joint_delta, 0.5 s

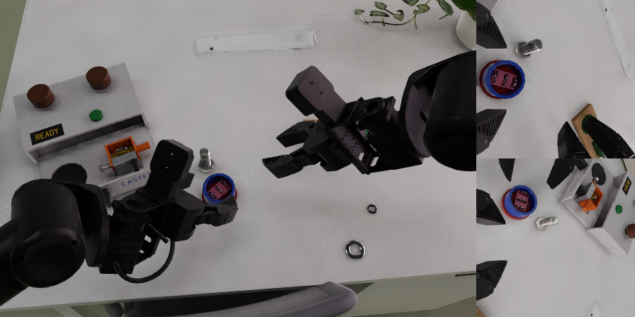R joints -66 -50 65 -111 -82 61 -6, 495 -63 121, 33 48 -81, 82 -58 0, 49. L joints -44 54 -55 -124 92 50 40, 448 63 80, 53 -37 -76, -57 -82 0, 80. Camera 147 37 767, 47 -4 -88, -8 -100 0

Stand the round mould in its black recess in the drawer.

R500500500500500500500501 L499460477551450492472500
